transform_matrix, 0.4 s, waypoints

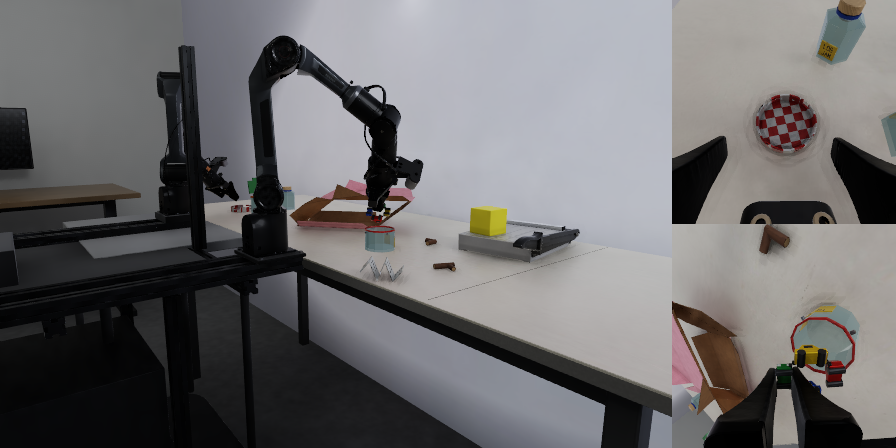R 285 -329 111, 34 43 -83, -69 -48 -54, 14. L 236 462 65, 70 7 -71, 8 -100 -2, 98. Camera -471 -1174 271, 58 79 -18, 80 -60 -1
right matrix: 0.634 -0.694 0.341 0.285 -0.761 -0.482 0.434 -0.329 -0.137 -0.535 -0.834 0.111; gripper: 0.014
left matrix: 0.713 0.083 0.696 0.236 0.047 -0.996 0.071 0.462 0.699 -0.018 -0.714 0.065; gripper: 0.098

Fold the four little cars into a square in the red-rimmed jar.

right matrix: 0.632 -0.697 0.340 0.286 -0.764 -0.484 0.427 -0.330 -0.133 -0.529 -0.838 0.105; gripper: 0.000
left matrix: 0.701 0.067 0.710 0.238 0.043 -0.998 0.051 0.456 0.712 -0.005 -0.703 0.066; gripper: 0.100
